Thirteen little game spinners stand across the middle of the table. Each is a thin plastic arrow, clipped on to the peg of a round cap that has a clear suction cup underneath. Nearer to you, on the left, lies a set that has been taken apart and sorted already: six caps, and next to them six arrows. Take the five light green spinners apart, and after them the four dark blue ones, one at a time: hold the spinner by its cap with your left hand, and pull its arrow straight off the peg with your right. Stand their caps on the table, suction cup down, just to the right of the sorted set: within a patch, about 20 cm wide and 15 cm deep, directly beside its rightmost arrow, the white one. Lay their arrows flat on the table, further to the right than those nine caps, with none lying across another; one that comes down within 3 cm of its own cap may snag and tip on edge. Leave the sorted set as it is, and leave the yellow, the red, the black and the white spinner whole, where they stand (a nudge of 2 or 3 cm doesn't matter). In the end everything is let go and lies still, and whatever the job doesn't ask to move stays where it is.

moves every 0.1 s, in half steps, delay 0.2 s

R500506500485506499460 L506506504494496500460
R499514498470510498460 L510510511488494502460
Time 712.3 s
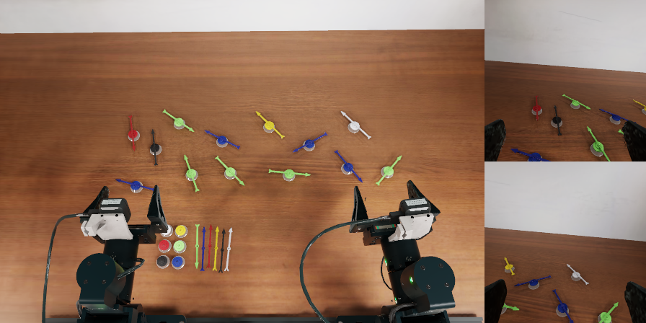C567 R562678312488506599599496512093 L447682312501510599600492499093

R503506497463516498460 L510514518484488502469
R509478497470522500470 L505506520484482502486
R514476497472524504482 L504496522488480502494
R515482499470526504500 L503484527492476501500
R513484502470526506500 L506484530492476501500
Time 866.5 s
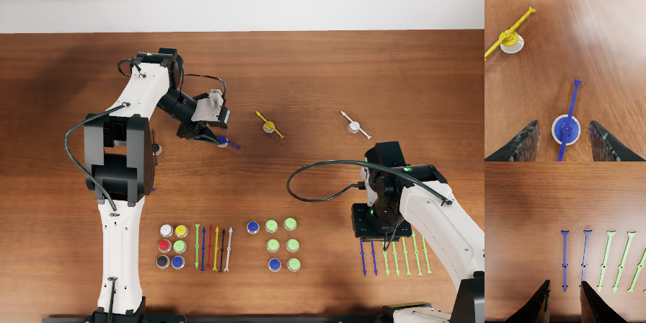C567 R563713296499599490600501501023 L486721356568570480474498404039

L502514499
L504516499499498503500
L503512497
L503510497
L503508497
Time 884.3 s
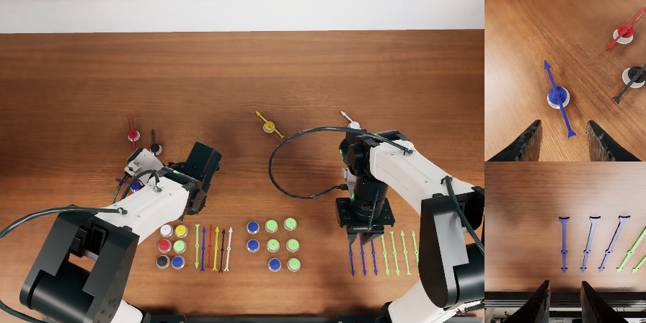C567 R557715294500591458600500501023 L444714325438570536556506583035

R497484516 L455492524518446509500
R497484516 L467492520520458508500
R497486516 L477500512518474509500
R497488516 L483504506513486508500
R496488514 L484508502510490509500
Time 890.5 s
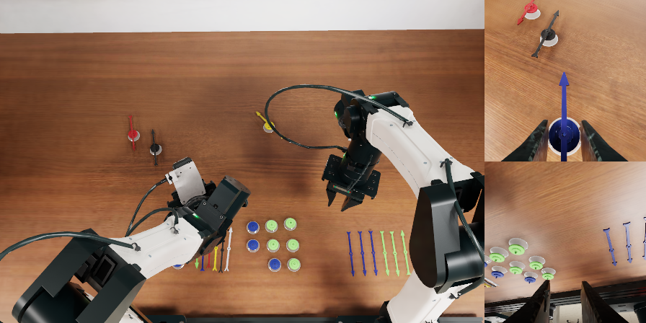C567 R545705312482592466591502458023 L470715324469564570592500540024

R452510521490530501500 L586492485497558503490
R450512522490528501500 L586490485498560501490
R450512522490528501500 L586490485498560501490
R448514522490528501500 L587492482499560503490
R450516520490528501500 L589492481499562503490
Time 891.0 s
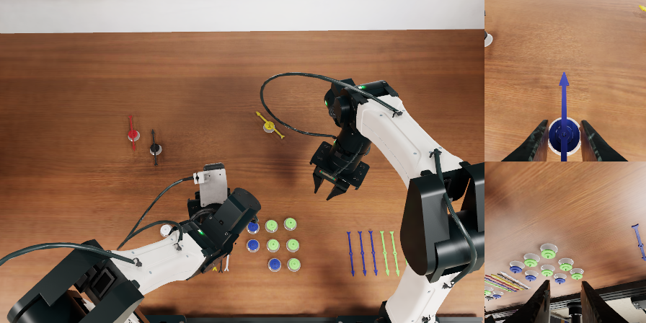C567 R538704317476592468583502444023 L485714323495565576600500506024

R452516519492528501500 L588494480499562503490
R453516517492528501500 L587498476497562503490
R455516516492528501500 L586502474497564503490
R457518511490528501500 L585502476496564501490
R459518510490528501500 L583500477496564501490
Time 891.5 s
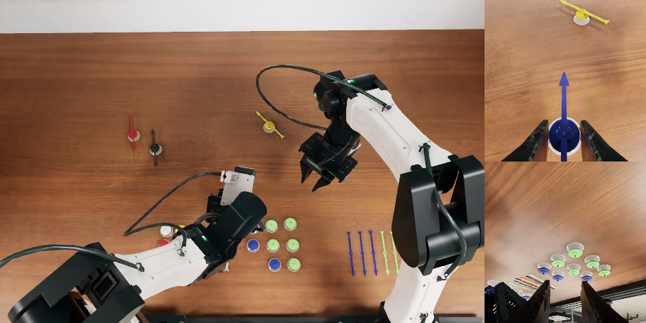C567 R532703322471591472573502432023 L500713321521565573596501472024

R460518506490520501500 L578494481498564501490
R461518503492514501500 L576486486501564496490
R462518501492508501500 L573478491502566493490
R465518497494506500500 L566476494504566492490
R464520489494504500500 L554468496504550492490
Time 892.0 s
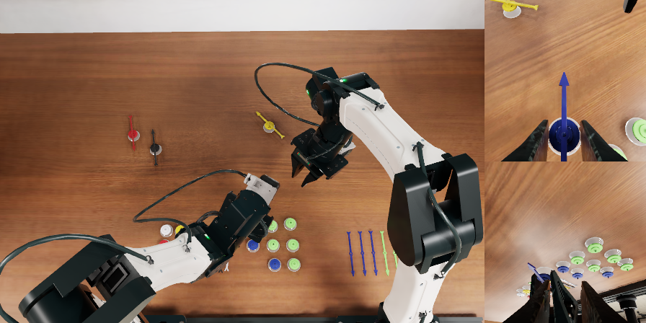C567 R527703324468591474565501424023 L510716317543568559580501440024

R465522485494502500500 L544460497504534492490
R467522480492502501500 L534458499504520492490
R472522476492502501500 L525456504506512492490
R474524475492504501500 L522450507507508489490
R477524470491502499500 L523444511507506489490
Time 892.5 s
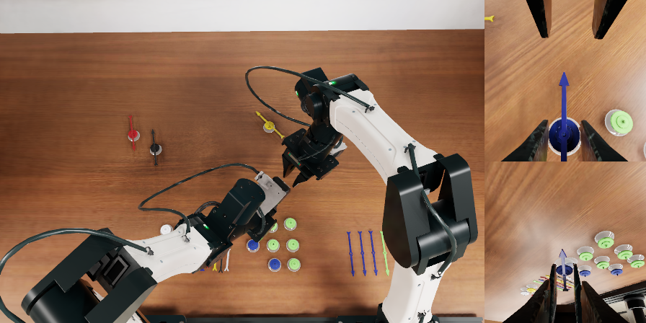C567 R523703324467591475565503424023 L514716315552570548568500426024

R476520468491502499500 L523442511507506489490
R480516473491502499500 L522444514509506488490
R486514477492502501500 L521450512509506488490
R489514481494502500500 L520456510507504489490
R489514481494502500500 L520458510507504489490
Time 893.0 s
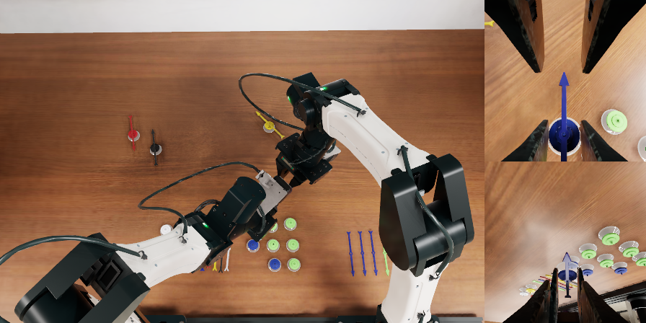C567 R520705322468591474565501424023 L514714315553570548567501426024

R491514480494502500500 L520458510507504489490
R491512480494502500500 L520458510507504489490
R491508486 L518464509506504492490
R494504494 L510480503502504495490
R497502497 L504494501
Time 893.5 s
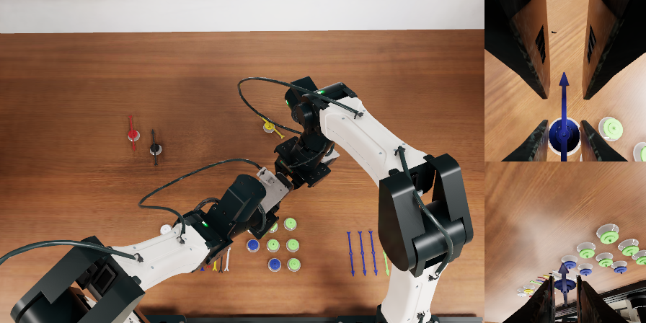C567 R519706320468590472564500424023 L516709316556566550566500425024

R499502498
R499502498
hold
hold
hold
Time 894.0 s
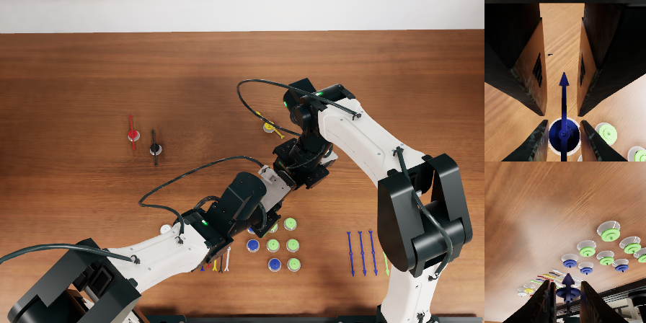C567 R519706319467590472564499423023 L517708316557566549565500424024

hold
R500500500500500500476
R500500500500500500476
R500500500500500500494
hold
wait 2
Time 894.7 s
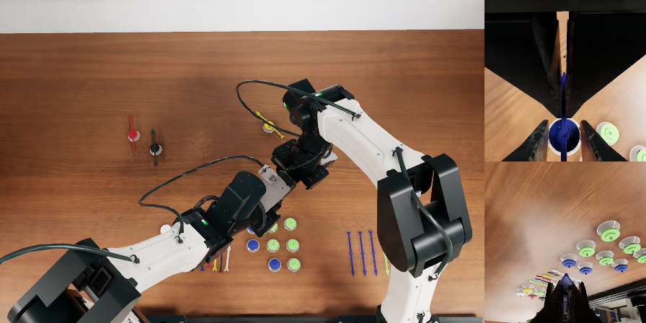C567 R519707319467590471565499424003 L517708316557566549565500424024

R501494502
R501488502
R501482502
R499476504
R499474504
R498470507
R496466508
R496468508 L496502501
R494470506 L496504499
R494472506 L496504499
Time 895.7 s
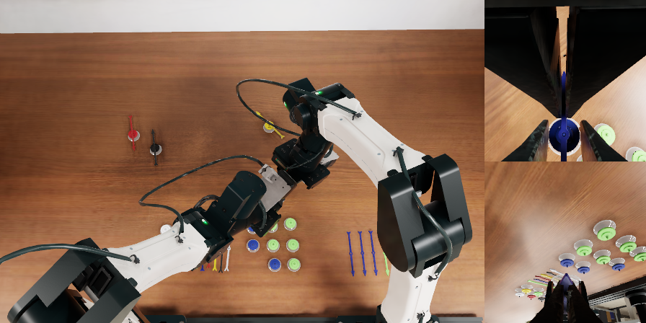C567 R520706319469591471564498424003 L518708316558565548564499424024

R494472506 L494504500
R494474506 L494504500
R494474506 L494504500
R496482506 L496504499
R498494507 L499504496
L500504494
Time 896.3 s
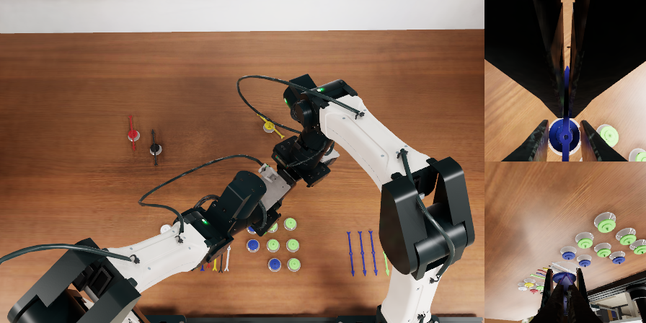C567 R519702319467590472564500423003 L517708317557565550566500425024

R503502503 L502504493
R503504501 L501504496
R503504501 L501504496
R503504501 L501504496
R503504501 L501504496
R503504501 L499504496
R502504499 L499502496
R502504499
hold
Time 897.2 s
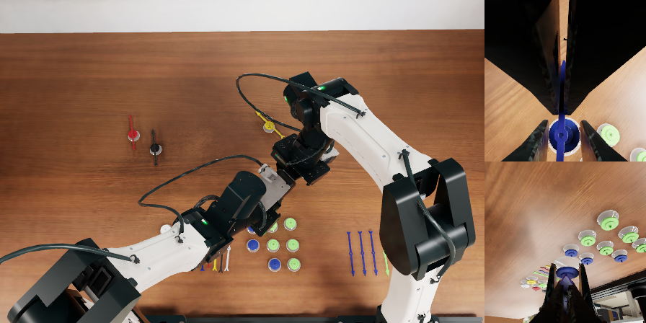C567 R518702320466590472564500423003 L517708316557566550566500425024

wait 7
R506502500 L499500498
R511502500 L497500497
R520502508 L494498496
R529500517 L492496494
R545498533 L485498488
R551498548 L479500482
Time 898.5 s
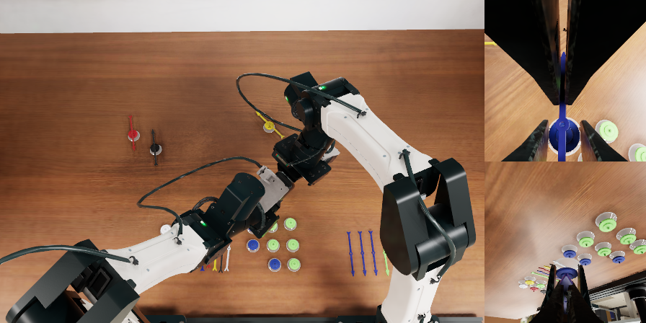C567 R520701320467590472564500424003 L516708315557566549565499424024

R556508527502484499498 L479500478500510500490
R558518503504468499498 L483502476500520500490
R557526469506456498498 L486506467500528500490
R559534450504452499498 L490510455500534500490
R558536431503450497498 L490512442500538500490
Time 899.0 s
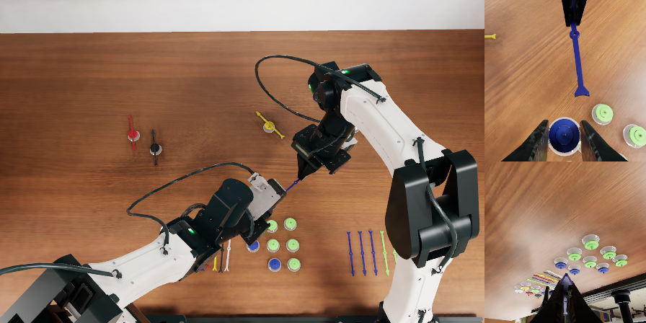C567 R531702324470591470572500430003 L512709311561566545560499420024

R555524434510450499498 L489512434500538500490
R554520437513450500498 L487514428500538500490
R553524435511450500498 L489516426501538497490
R553532433508450499498 L489520426501538497490
R551534433508450499498 L489522427499538498490
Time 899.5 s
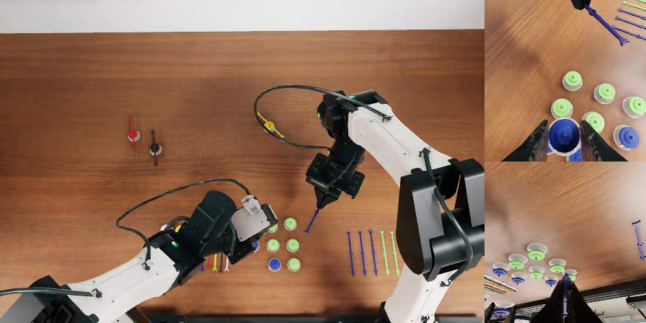C567 R541710309483591462590499456003 L508712297569566530540499409024

R546534439508450499498 L490520436500538500490
R540532446506452500498 L493520443501536497490
R528522465506464500498 L497512463501528497490
R520524474504464501498 L498516471501518497490
R516526479507464502498 L499518479501510497490
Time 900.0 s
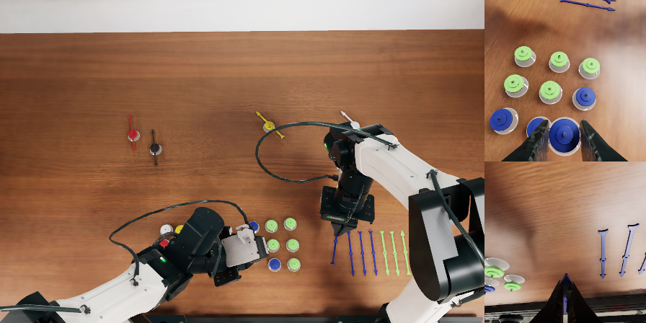C567 R549717297494592461599499483003 L506716285574566514520498402024

R514524478504468501498 L498522482
R509520482503478501498 L498526488
R502518489503488501498 L501526491
R500518489502492499498 L499528492
R500518487 L499526492
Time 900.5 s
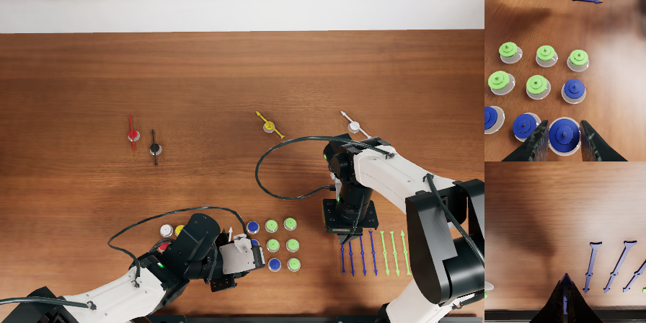C567 R551721296498593463600501498003 L505719283575564513517500401024

R500520487 L502524493
R502522487 L502524493
R500524483 L499524492
R502520482 L499520490
R502514482 L501512491
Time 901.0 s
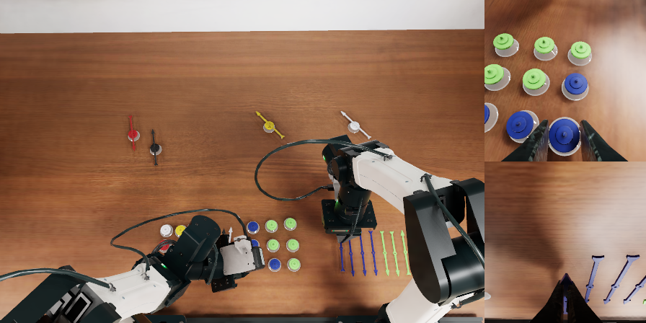C567 R551723297499594465600501499003 L505723283575565513517500402024

R500512483 L502508493
R500512483 L502506495
R501510485 L502506495
R501510485 L502506495
R500508487 L502504495
R499506492 L503502497
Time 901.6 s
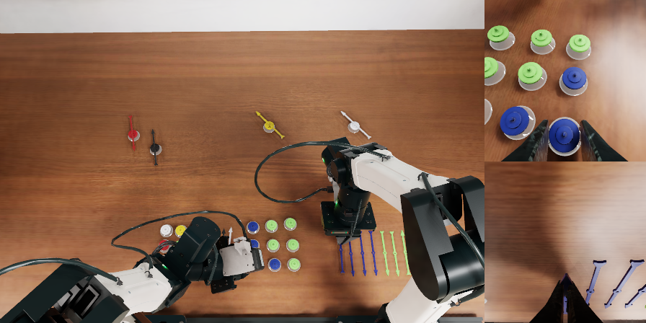C567 R551725295499593464600501500003 L505724283575566512517499401024

R501502496
hold
hold
hold
hold
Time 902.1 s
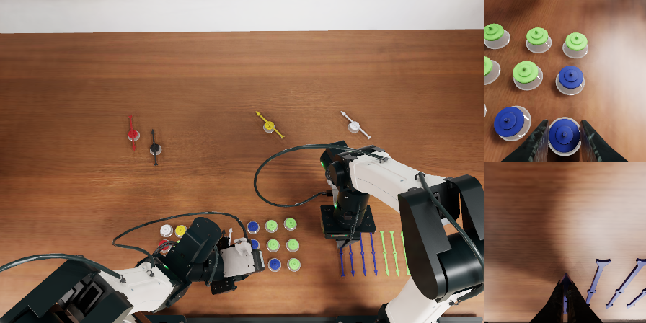C567 R551725294500593463600500501003 L505724282575566511516498401024

R500500500500502500522 L501498502500500500514
R501500502500502500522 L501498502500500500512
R501500502500502500514 L501498502500500500509
hold
hold
hold
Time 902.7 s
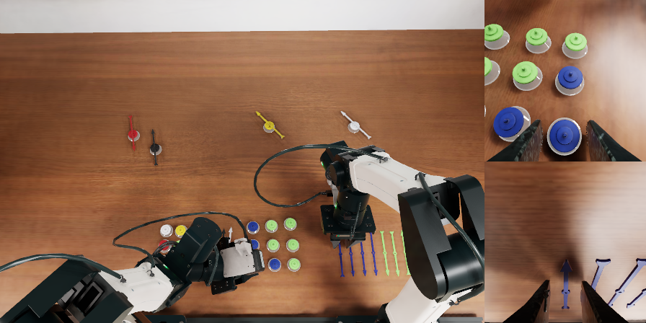C567 R551725294500593463600500501023 L505724282575565511516498401035

R501480502 L496474501
R500460500 L492450501
R502442506515500501500 L489418523509484495500
R500432523535500504500 L486404543513468493500
R511420524544500504500 L457408564509452497500
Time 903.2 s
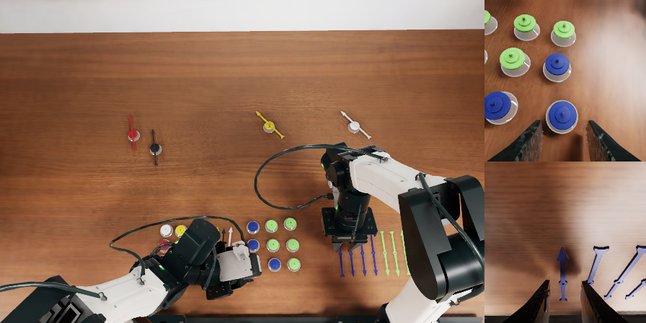C567 R551723292501592461600500501023 L502721279572569508515495401035

R525420506539502501500 L434416583506442500500
R535428498533502497500 L428428585507446502500
R538436499529502498500 L432438577507454502500
R540446499525500498500 L435448567505460502500
R542448498525498498500 L434452566505464502500
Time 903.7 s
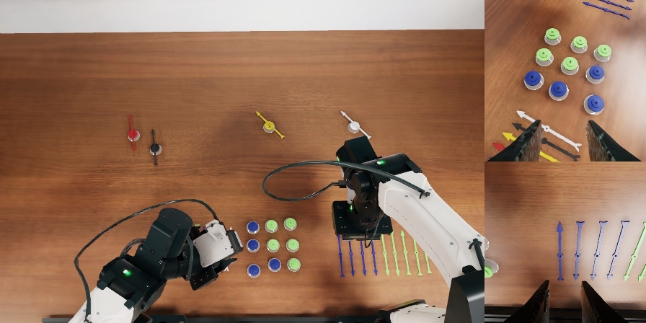C567 R554707296498599489600502501023 L490707289566569529544496410035

R544448497525498498500 L433454564507466502500
R543450496525498498500 L436454559507470502500
R541452496525496498500 L434456555505472502500
R539456497523496498500 L438458554505472502500
R535462496520496497500 L444464547505476502500
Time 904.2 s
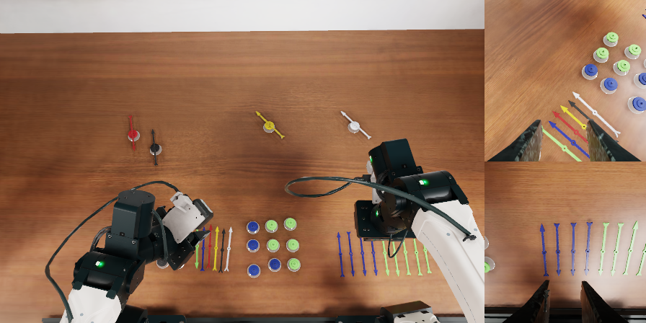C567 R562697296498600507600502499023 L476700300555571545566497425035

R528468496516494497500 L456472537503482501500
R524472496514494497500 L463474532503482501500
R520476497515496499500 L469476528503484501500
R518476496515496499500 L473478524503484501500
R513480493511496500500 L472482523503484501500
